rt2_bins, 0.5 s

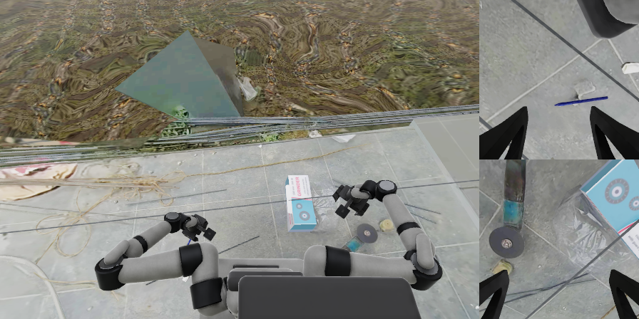R 374 -388 350, -1 1 -100, 67 75 0, 89. L 287 263 212, -9 -16 -98, -87 50 0, 54. Camera -108 50 1405, 57 3 -82, 2 -100 -2

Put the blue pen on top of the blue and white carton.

0 129 102 127 128 128 128 2 126 136 120 122 129 156 119
